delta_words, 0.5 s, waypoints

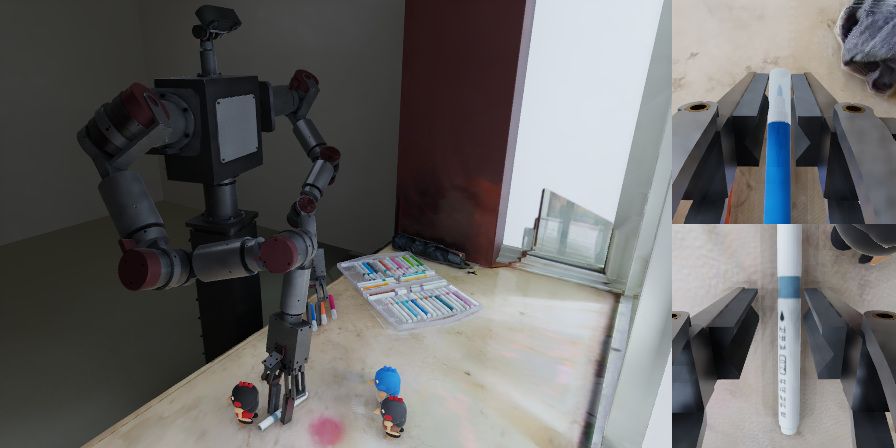R -113 669 728, -13 98 -16, -75 0 66, 27. L -60 666 1062, 9 71 -70, -99 -1 -14, 13. Camera 687, 0 34 94, 100 0 0

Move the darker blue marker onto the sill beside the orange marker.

R down 3 near 1 tipaway 0 open 1 L right 0 close 13
